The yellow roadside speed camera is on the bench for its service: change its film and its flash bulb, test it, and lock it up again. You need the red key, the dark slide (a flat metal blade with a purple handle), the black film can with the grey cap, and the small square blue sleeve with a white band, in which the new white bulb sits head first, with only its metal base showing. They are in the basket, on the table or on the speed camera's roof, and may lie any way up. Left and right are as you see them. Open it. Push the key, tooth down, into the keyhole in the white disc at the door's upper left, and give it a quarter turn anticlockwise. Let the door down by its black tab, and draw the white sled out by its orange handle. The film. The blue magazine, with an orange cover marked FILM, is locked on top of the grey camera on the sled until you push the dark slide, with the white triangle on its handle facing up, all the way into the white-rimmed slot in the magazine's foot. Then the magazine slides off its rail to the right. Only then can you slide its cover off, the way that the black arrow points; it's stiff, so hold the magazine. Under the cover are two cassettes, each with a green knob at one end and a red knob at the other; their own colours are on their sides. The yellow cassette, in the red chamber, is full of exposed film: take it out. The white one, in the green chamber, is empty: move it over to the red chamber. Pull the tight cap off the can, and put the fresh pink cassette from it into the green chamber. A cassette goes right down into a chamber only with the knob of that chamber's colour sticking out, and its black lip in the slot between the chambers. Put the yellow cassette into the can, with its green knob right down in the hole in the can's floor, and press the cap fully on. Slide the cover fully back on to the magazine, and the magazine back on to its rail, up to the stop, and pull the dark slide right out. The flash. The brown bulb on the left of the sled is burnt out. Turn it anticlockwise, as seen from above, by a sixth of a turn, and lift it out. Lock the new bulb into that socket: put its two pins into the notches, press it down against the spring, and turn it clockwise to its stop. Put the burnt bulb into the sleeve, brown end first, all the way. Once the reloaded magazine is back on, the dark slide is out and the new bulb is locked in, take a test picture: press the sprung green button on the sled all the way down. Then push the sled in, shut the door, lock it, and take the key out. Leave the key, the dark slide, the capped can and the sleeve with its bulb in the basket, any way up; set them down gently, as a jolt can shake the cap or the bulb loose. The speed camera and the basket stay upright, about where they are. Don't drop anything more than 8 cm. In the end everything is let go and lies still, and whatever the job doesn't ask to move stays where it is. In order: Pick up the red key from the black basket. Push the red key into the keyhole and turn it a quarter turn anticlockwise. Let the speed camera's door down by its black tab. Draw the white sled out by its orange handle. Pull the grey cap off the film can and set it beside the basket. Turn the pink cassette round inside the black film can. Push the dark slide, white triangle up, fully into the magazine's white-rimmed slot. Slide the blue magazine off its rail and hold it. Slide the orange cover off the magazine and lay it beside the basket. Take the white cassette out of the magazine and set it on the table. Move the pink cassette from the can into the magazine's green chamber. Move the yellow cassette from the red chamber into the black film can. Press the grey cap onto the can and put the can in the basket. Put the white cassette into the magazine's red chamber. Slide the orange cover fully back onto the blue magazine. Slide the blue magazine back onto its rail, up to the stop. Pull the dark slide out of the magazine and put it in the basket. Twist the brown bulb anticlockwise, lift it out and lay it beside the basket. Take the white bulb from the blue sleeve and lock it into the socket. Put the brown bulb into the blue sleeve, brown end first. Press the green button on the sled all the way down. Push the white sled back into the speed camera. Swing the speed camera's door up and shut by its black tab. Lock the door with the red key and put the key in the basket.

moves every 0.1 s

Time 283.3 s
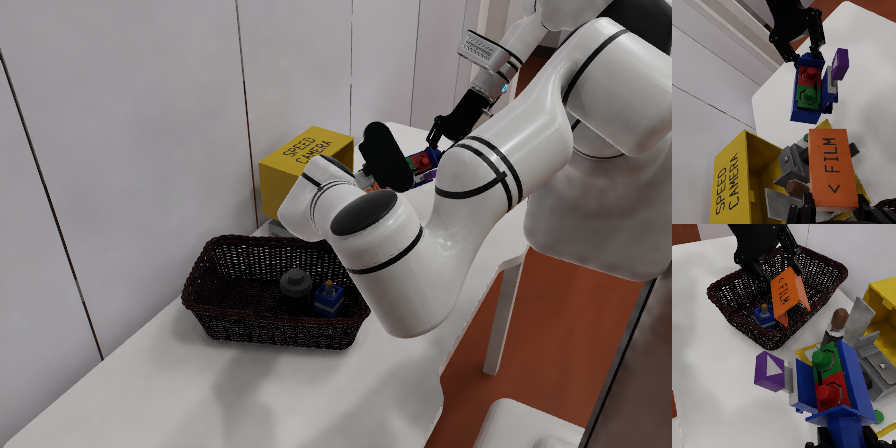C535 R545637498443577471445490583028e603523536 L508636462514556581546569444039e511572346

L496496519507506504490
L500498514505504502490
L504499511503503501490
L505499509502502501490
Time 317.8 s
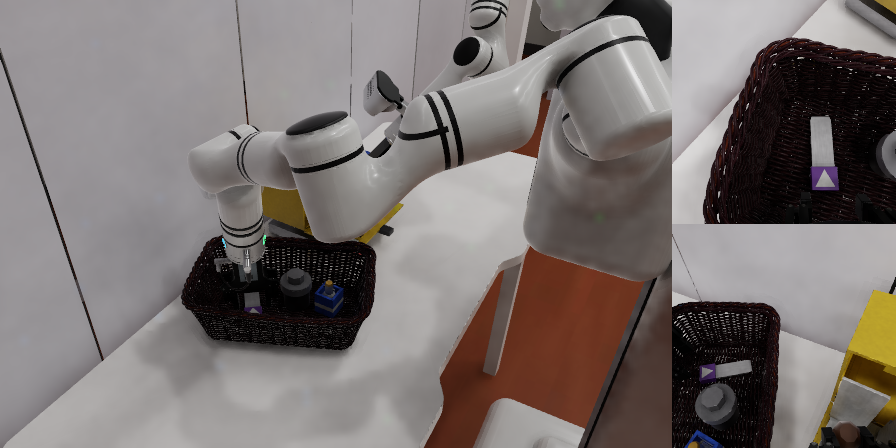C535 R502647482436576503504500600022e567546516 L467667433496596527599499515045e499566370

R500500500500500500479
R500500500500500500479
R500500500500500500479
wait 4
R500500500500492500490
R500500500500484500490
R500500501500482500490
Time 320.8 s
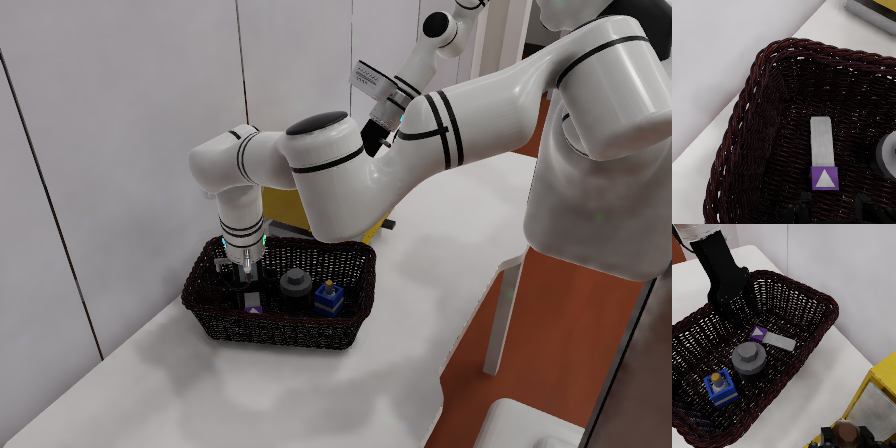C535 R500647487444576468447497585022e578544528 L467667433496596527599499515045e499566370

R503500494499489500490
R503500493499487499490
R504500491499487498490
R505500489498486499490
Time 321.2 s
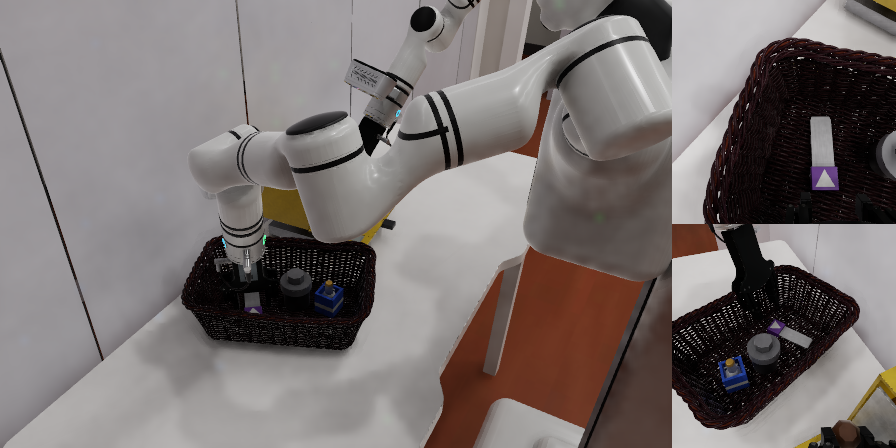C535 R500647487450577460434496575022e579546528 L467667433496596527599499515045e499566370

R506500487497486499490
R507500485497487498490
R507500483497486498490
R508501482497485498490
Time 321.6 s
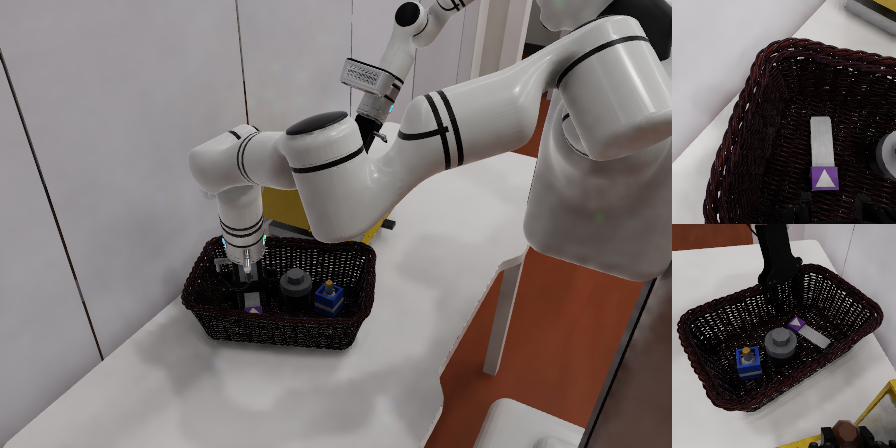C535 R499647487458577452422496562022e577551527 L467667433496596527599499515045e499566370

R509501480496485497490
R510501481496490497490
R510500481497495498490
R510500481497496498490
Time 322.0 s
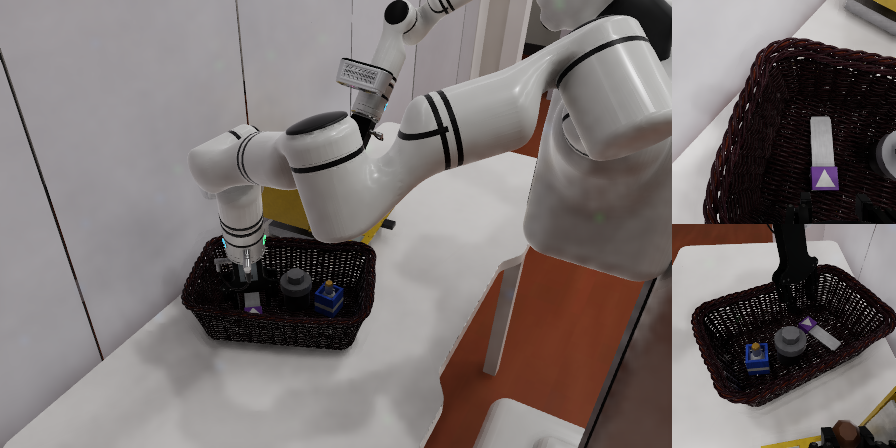C535 R499647487462577449417496556022e575554524 L467667433496596527599499515045e499566370

R510500482497496497490
R510500482496497497490
R510500482496497498490
R510500482496497498490
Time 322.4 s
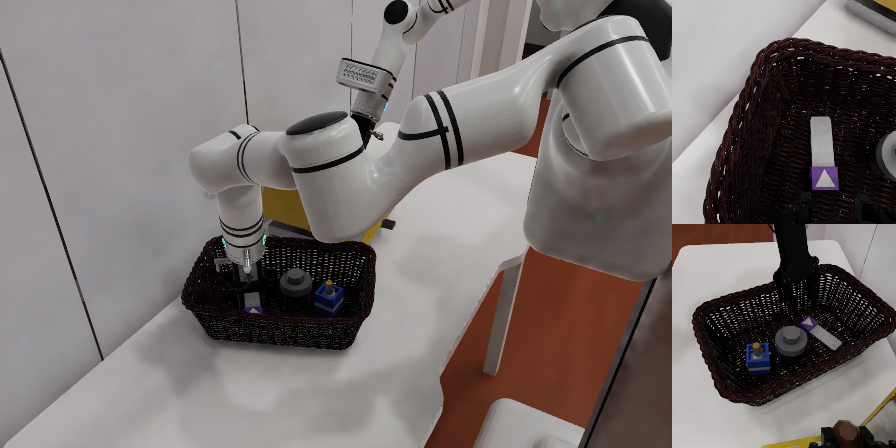C535 R499647487462577449417496556022e575554524 L467667433496596527599499515045e499566370

R510500482497497498490
R510500482497497498490
R510500482496492497490
R510499482496487497490
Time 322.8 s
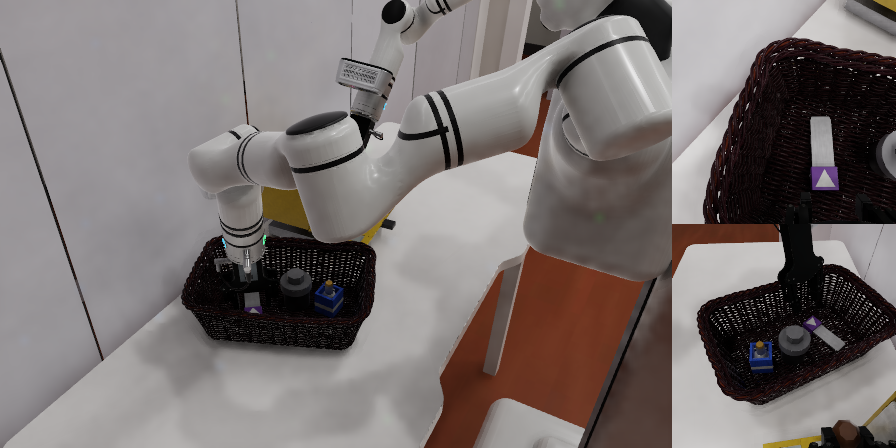C535 R500647486465577447415496552022e574555523 L467667433496596527599499515045e499566370

R509497482497491498490
R509495482497495498490
R508493483496497498490
R507490484496497498490
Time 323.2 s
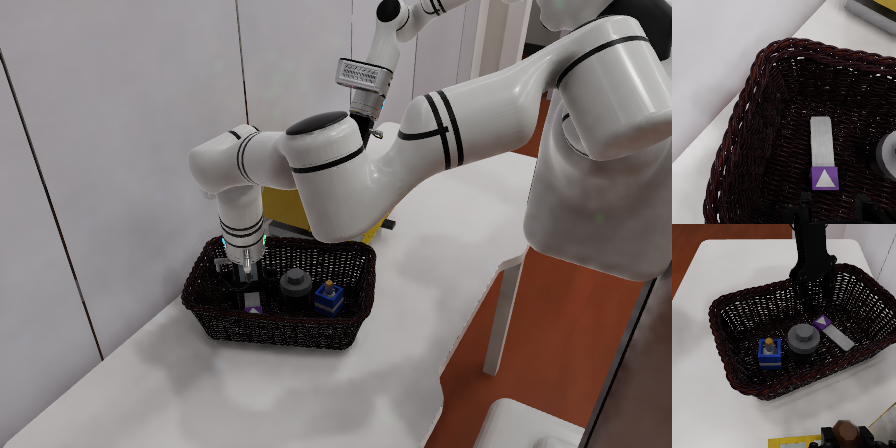C535 R500647486467578447413497549022e573556521 L467667433496596527599499515045e499566370

R500500500500500500490
R500500500
hold
hold
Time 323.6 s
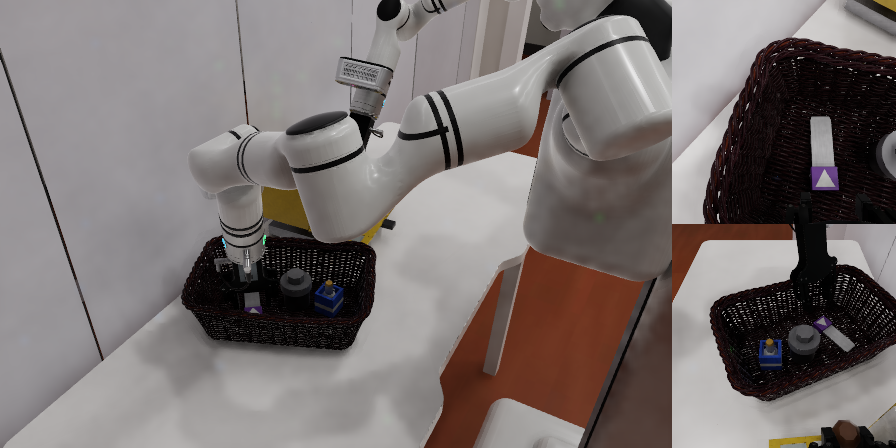C535 R501647486467578447413497548022e573555522 L467667433496596527599499515045e499566370

R501500497
R502500495498499499490
R502500493
R502501491
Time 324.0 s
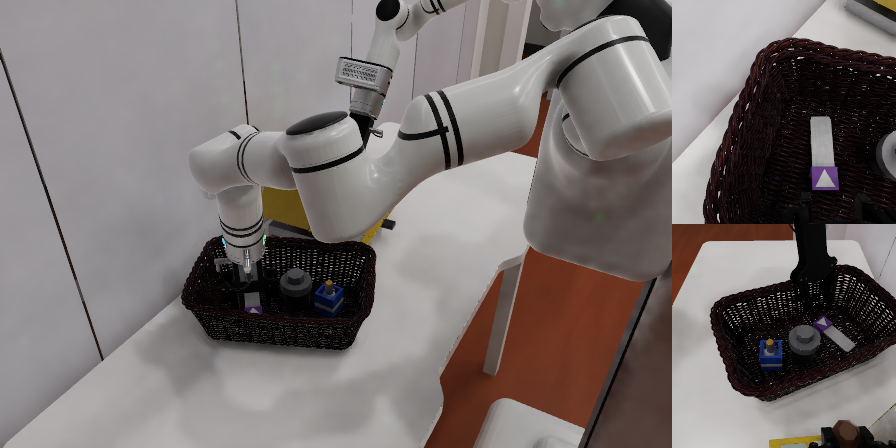C535 R501647486468578446413497548022e572556521 L467667433496596527599499515045e499566370

R503501490497499499490
R504500488497498499490
R504501486497498499490
R505501485496498499490
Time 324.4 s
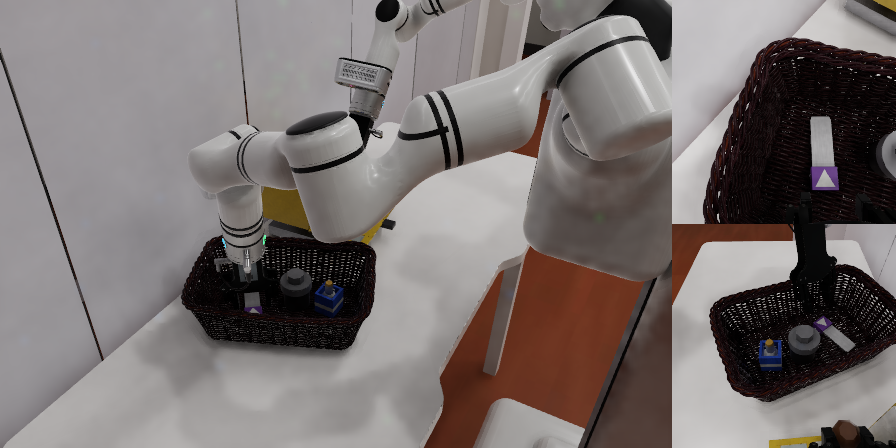C535 R500647486468578446413498549022e572556521 L467667433496596527599499515045e499566370

R505501485496498499490
R505500485497498499490
R505500485497498499490
R505501485497498499490
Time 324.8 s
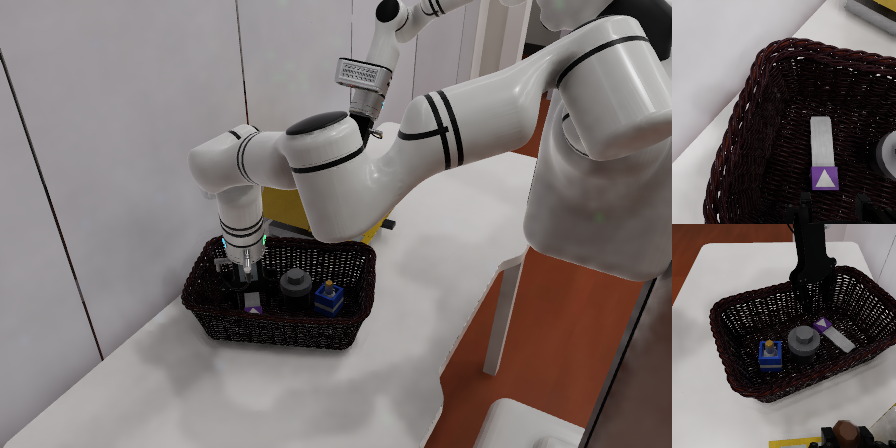C535 R500647486467577445413498549022e572557521 L467667433496596527599499515045e499566370

R505500485497498498490
R505500485497498498490
R505501485497498499490
R505500485497498499490
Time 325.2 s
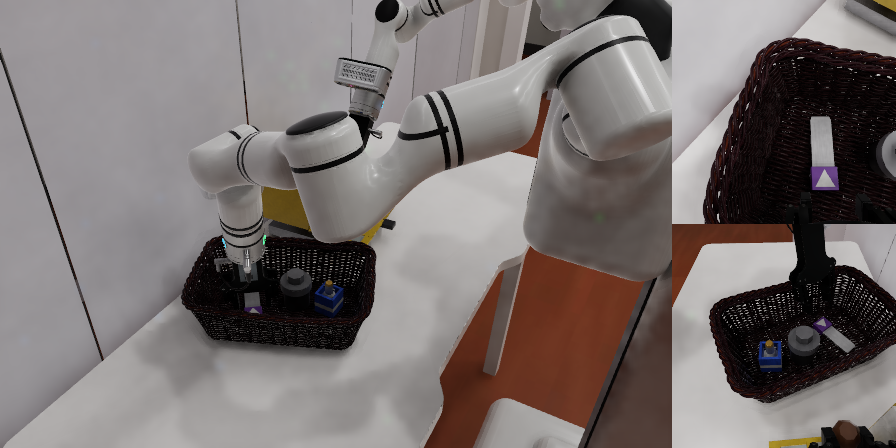C535 R500647486468577445413498549022e572557521 L467667433496596527599499515045e499566370

R505500485497504499490
R505500486497510499490
R500500500500500500490
R500500500500500500490
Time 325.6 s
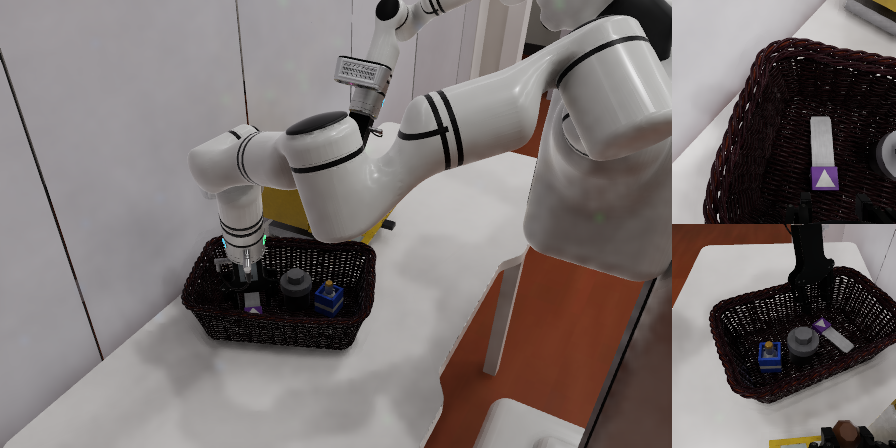C535 R500646486467577445413498550022e573556521 L467667433496596527599499515045e499566370

hold
hold
R500500498499503500490
R501500495499505500490
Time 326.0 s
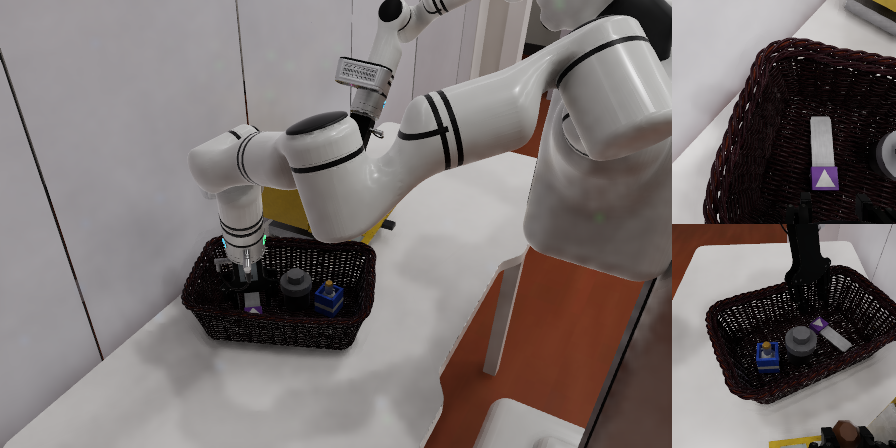C535 R500647486466577447415498552022e574555523 L467667433496596527599499515045e499566370

R502500494499505500490
R502500492499505500490
R503500489498505500490
R500500500500500500490
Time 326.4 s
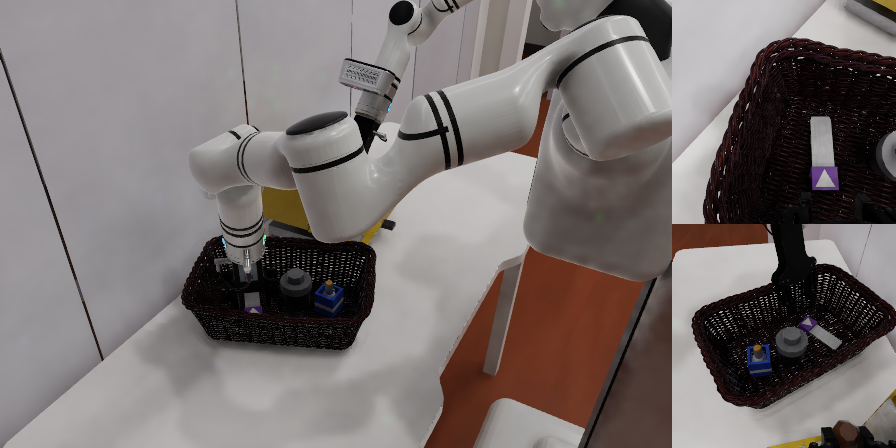C535 R500647486461577450419498559022e576552526 L467667433496596527599499515045e499566370

R500500500500500500490
hold
hold
R501500497
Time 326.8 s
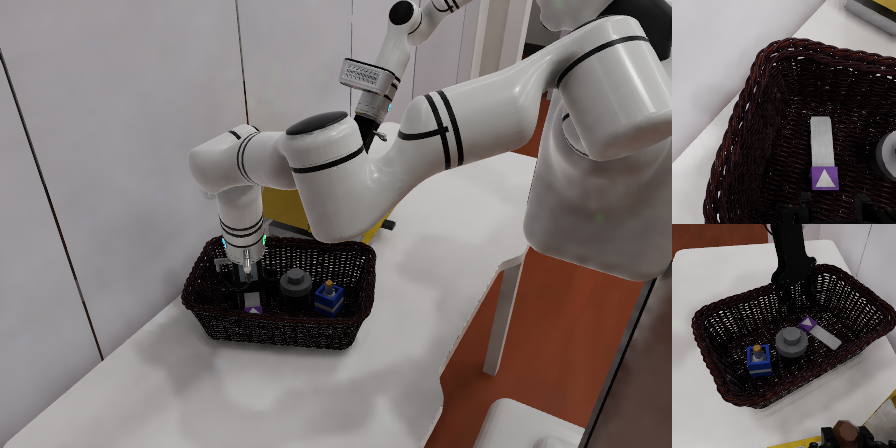C535 R500647486461577450419497559022e576552526 L467667433496596527599499515045e499566370

R502500495
R502500493499501499490
R503500492
R503500490498500500490
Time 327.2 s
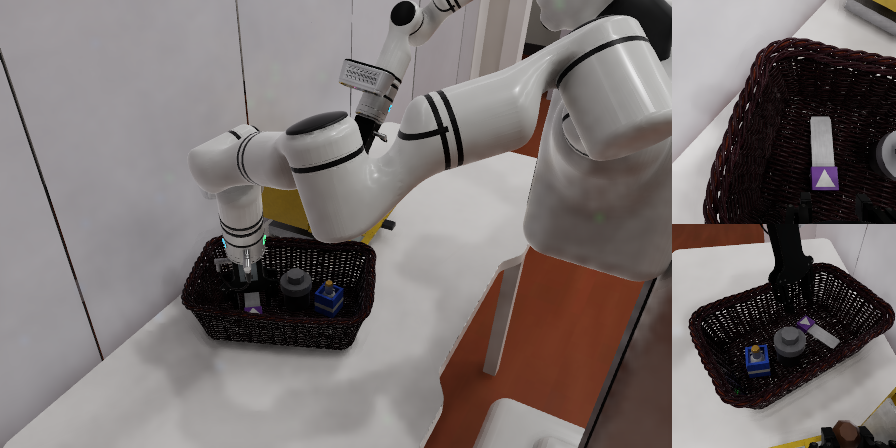C535 R500647486460577451420498560022e577552526 L467667433496596527599499515045e499566370

R504500489
R504500487497499499490
R505499485497499499490
R505499485497499499490
